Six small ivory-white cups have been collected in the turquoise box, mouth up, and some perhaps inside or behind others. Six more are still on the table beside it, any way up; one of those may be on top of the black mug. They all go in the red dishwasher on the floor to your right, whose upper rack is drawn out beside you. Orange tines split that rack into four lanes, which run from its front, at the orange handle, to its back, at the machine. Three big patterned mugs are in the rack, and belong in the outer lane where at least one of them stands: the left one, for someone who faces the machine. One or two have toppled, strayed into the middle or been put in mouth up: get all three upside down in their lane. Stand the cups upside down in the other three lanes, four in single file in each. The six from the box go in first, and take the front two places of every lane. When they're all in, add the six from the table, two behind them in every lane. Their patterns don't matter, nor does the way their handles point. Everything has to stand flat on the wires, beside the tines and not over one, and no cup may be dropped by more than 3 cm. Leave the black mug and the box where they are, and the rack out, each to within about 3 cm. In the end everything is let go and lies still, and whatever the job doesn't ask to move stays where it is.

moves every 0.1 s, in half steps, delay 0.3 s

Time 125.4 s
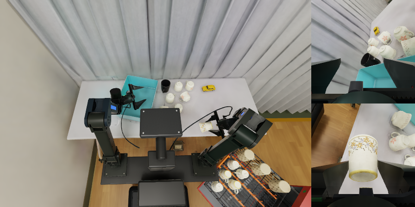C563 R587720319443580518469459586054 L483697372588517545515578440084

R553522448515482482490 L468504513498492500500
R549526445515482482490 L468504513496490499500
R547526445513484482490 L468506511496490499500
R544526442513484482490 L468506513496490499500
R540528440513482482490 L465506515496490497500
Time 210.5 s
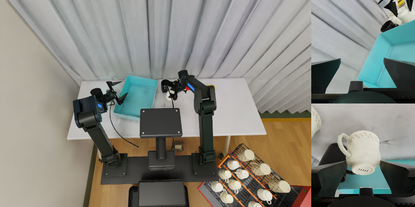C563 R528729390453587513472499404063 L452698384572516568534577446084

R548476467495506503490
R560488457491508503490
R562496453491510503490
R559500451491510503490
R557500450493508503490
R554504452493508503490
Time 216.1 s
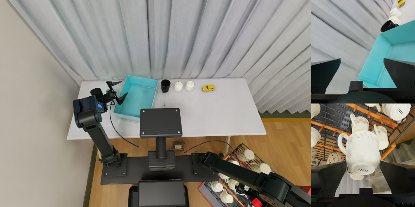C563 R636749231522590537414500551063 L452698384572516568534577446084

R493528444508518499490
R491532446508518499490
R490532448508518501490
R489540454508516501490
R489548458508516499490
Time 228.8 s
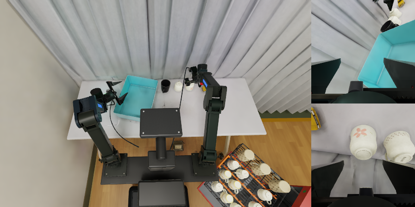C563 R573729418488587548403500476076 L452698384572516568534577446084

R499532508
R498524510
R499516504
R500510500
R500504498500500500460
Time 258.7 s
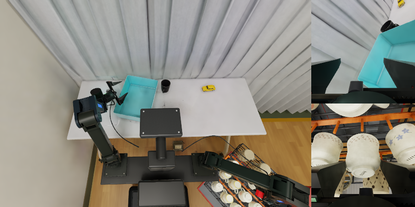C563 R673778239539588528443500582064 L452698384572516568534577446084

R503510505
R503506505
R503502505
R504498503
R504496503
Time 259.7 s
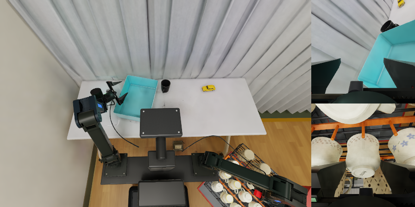C563 R673782239539588528443500582064 L452698384572516568534577446084

hold
R500500500500500500514
R498500500500500500513
R500474502500500500510
R498448500
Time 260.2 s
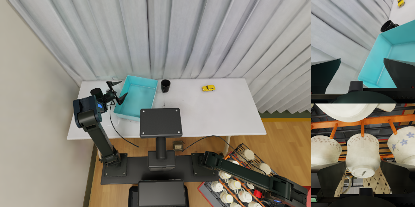C563 R673781240540587529442499582065 L452698384572516568534577446084

R501428496
R498424498
R491434482501506504500
R486444463501510504500
R481442440501516504508
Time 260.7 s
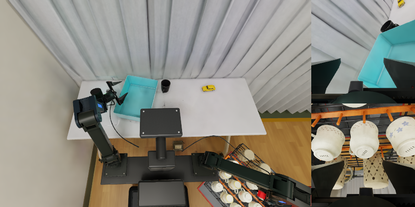C563 R674769239541586529442500581075 L452698384572516568534577446084

R479434430501518504508
R482430426499518504505
R484430426500518502500
R484440437499516504500
R486450449499512504500
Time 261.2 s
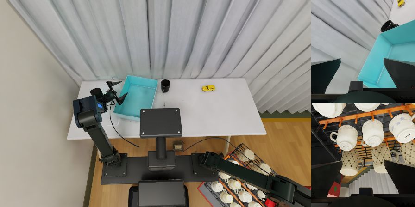C563 R671751224544586524453499588083 L452698384572516568534577446084

R492474474499506504500
R496492489
hold
hold
hold
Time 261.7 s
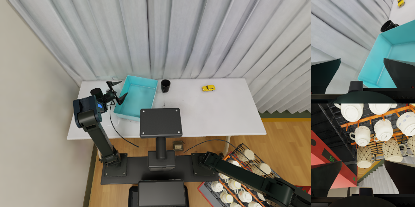C563 R669743216545587521459499591083 L452698384572516568534577446084

hold
hold
hold
hold
hold
hold
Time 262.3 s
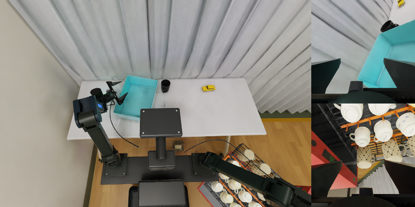C563 R669743215545587521459499591083 L452698384572516568534577446084

hold
hold
hold
hold
hold
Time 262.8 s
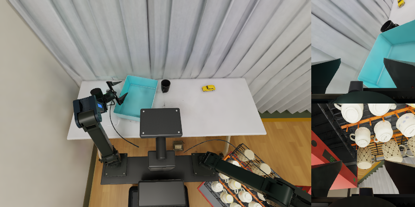C563 R669743215544587521459499591083 L452698384572516568534577446084

hold
hold
hold
hold
hold
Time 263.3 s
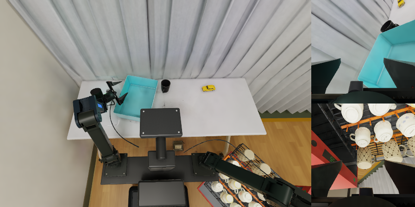C563 R669743215544587521459499591083 L452698384572516568534577446084

done
